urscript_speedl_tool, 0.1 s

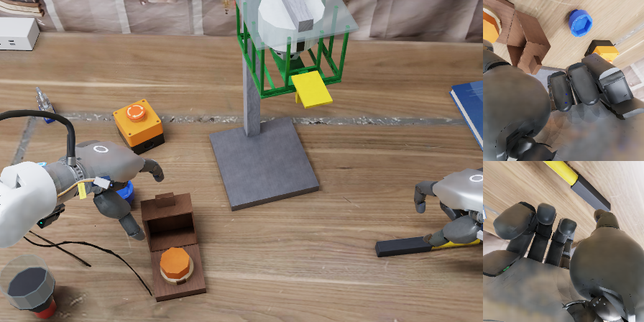R 288 797 475, -16 98 10, 4 10 -99, 40, tips -52 -134 240, -50 -185 240, -11 -127 172, 11 -127 167, 23 -134 139. L -176 756 485, -1 100 0, 16 0 99, 91, tips -87 113 216, -89 226 215, -32 148 127, -13 150 125, 2 166 111. Camera 892, -2 80 61, 100 2 0

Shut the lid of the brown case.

speedl(in_tool([0.000, 0.000, 0.000, 0.00, 0.00, 0.00]), a=5) # right
rq_move(144) # right
set_thumb([0.000, 0.000, 0.000]) # right
set_index([0.000, 0.000, 0.000]) # right
set_middle([0.000, 0.000, 0.000]) # right
set_ring([0.000, 0.000, 0.000]) # right
set_little([0.000, 0.000, 0.000]) # right
speedl(in_tool([0.000, 0.000, 0.000, 0.00, 0.00, 0.00]), a=5) # left
rq_move(0) # left
set_thumb([0.000, 0.000, 0.000]) # left
set_index([0.000, 0.000, 0.000]) # left
set_middle([0.000, 0.000, 0.000]) # left
set_ring([0.000, 0.000, 0.000]) # left
set_little([0.000, 0.000, 0.000]) # left
